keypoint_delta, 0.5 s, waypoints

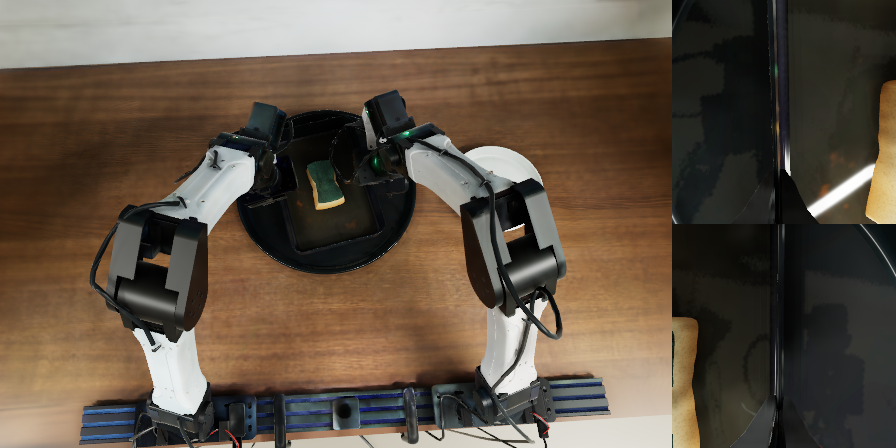R 59 879 451, -24 92 32, 95 17 25, 3. L -115 879 405, 11 97 21, 95 -17 25, 3. Camera 929, 0 93 36, 100 0 0

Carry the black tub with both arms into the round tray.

R504509498499499500490498497 L499507502499500499508499502
